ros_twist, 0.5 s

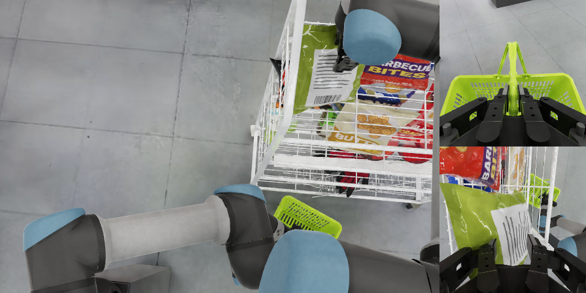R 562 -210 1085, -14 -1 -99, -99 -4 14, 40. L 188 -287 339, -31 -67 -67, -91 42 1, 12. Camera 164 -11 1911, 22 2 -97, 10 -99 0

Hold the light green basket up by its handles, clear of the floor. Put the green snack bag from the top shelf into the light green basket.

right_twist: {linear: {x: -0.010, y: -0.001, z: 0.002}, angular: {x: 0.00, y: 0.06, z: 0.00}}
right_gripper: {position: 0.033}
left_twist: {linear: {x: -0.005, y: 0.008, z: 0.002}, angular: {x: -0.01, y: 0.00, z: -0.06}}
left_gripper: {position: 0.000}
